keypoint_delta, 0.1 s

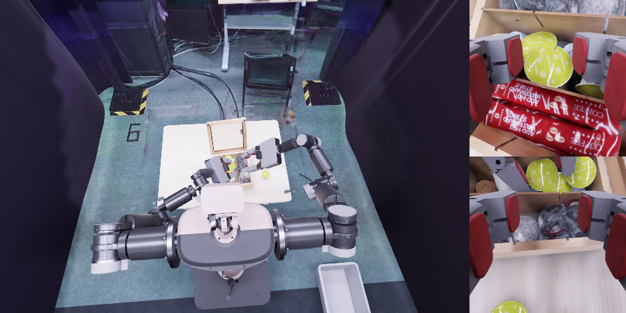R 61 1347 665, -63 78 9, -2 -13 99, 67. L -18 1402 661, 37 80 47, 37 34 -86, 56. Camera 1466, 0 88 47, 100 0 0

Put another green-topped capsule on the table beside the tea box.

R501497502501503497500500506 L501505498499498504502502496
